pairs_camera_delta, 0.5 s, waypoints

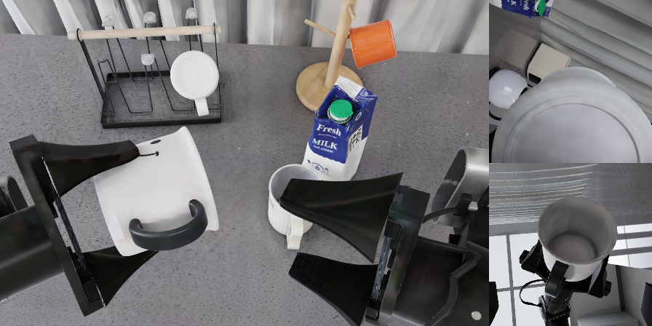R 45 54 337, -88 -28 37, 12 63 77, 99. L -91 31 383, 83 -36 42, -12 -85 -51, 88. Camera 683, 0 -53 -85

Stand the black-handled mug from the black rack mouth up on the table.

R: position x=-3 y=+0 z=+6 rotation rx=-0.7 ry=-0.1 rz=-0.7 grip=+1 | L: position x=+18 y=+10 z=-10 rotation rx=-7.9 ry=+10.4 rz=-4.9 grip=-41
